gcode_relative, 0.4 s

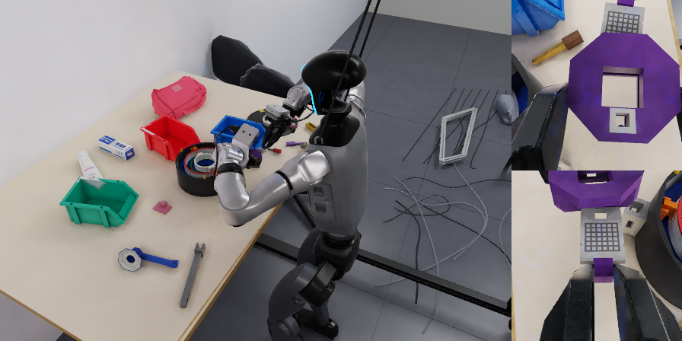R 208 -38 159, 17 77 -61, 98 -12 13, 9. L 213 37 156, 6 -80 -59, -99 1 -11, 52. Camera -285 827 881, 40 -66 -64, -85 -52 0

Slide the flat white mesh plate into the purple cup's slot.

T1 G91 G1 X3.8 Y5.0 Z-0.1 A-0.6 B0.1 C3.4 S0.0
T2 G91 G1 X-0.9 Y-0.4 Z0.2 A0.0 B0.1 C-0.2 S11.2
